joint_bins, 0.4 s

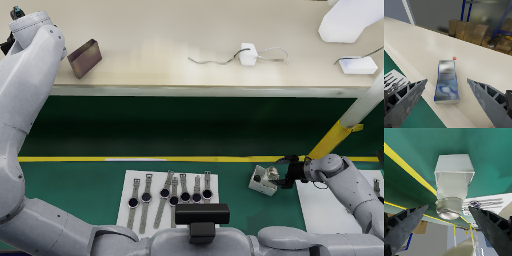R joints -64 -4 36 -86 -134 4 -54, 375 -348 128, 29 62 -73, -91 41 -2, 82. L joints 111 46 -126 -74 -162 34 66, 540 463 628, 64 53 -56, 64 -77 0, 82. Camera -104 54 1165, 56 -6 -83, -3 -100 5

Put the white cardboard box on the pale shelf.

114 99 120 180 161 193 106 254 128 128 128 128 128 128 128 254
